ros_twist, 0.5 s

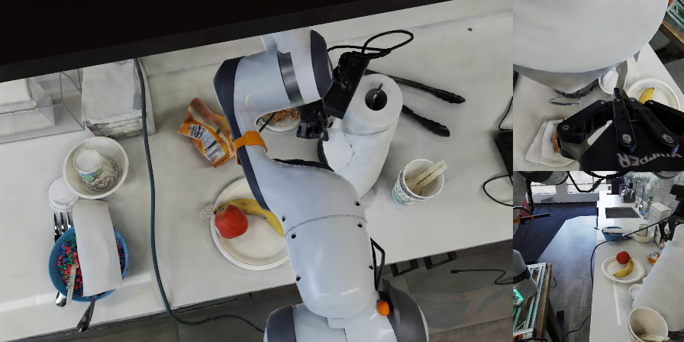R 598 -236 215, -39 -17 -90, -63 77 13, 4. Camera 308 51 1199, 27 -12 -95, -43 -90 0

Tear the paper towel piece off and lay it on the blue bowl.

twist: {linear: {x: -0.019, y: 0.064, z: 0.004}, angular: {x: 0.00, y: 0.00, z: 0.00}}
gripper: {position: 0.000}
